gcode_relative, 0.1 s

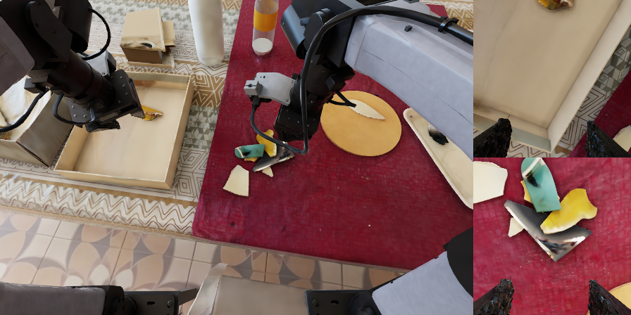R 334 -94 136, 8 12 -99, 94 -33 3, 53. L 343 220 157, 22 -9 -97, 34 -92 17, 53. Camera 61 10 552, 44 0 -90, -1 -100 0

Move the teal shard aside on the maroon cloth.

T1 G91 G1 X6.3 Y19.9 Z-8.1 A-1.0 B0.4 C5.7 S53.7
T2 G91 G1 X-18.6 Y-5.3 Z4.7 A0.2 B-0.5 C-3.7 S53.8
